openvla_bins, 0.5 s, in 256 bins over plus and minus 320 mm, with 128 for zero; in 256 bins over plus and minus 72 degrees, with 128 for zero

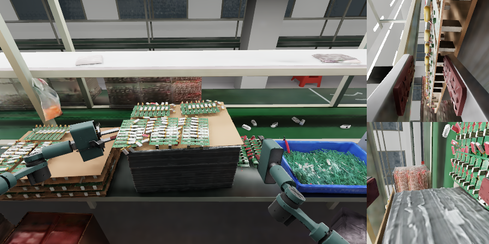R 331 112 766, 3 -36 93, 0 93 36, 85. L -271 47 707, 89 -26 37, 1 83 56, 23. Base. Camera 715, -1 -83 -56

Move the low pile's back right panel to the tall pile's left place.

128 128 128 128 128 128 255 119 130 123 127 128 128 66 128 128 128
